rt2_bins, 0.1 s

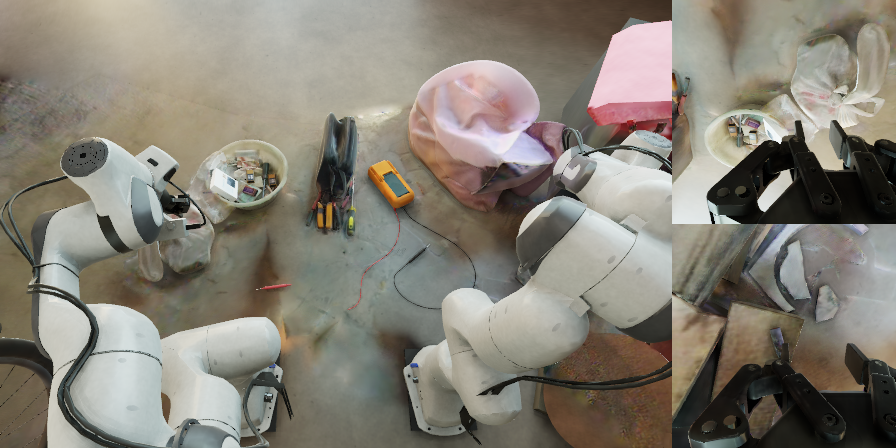R 321 -618 187, -19 2 -98, 4 100 1, 57. L 315 407 335, 26 3 -97, -15 99 0, 31. Camera -120 32 1117, 46 -1 -89, -1 -100 1

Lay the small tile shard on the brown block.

0 122 135 123 127 121 117 23 128 128 128 128 128 128 166
